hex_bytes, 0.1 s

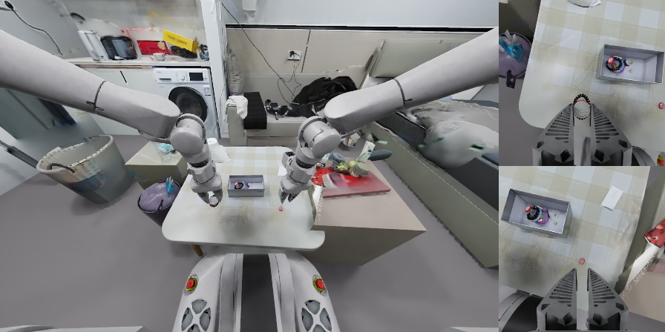R 158 502 357, -4 99 13, 97 0 23, 26. L -150 495 351, -2 99 13, 99 0 14, 40. Base. Camera 603, 0 66 75, 100 0 0

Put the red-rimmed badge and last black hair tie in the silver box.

80E80987A7DC808882C4386188A7FC804808827B33800800800
